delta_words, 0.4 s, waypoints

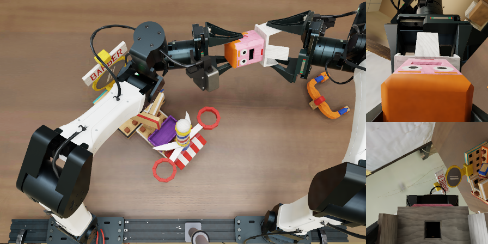R 188 566 347, -89 27 36, 7 87 -49, 81. L 117 569 335, 99 -7 9, 11 87 -48, 54. Camera 896, 1 96 29, 100 -1 0

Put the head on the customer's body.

R down 1 tipaway 0 open 14 L left 1 tipaway 0 close 16
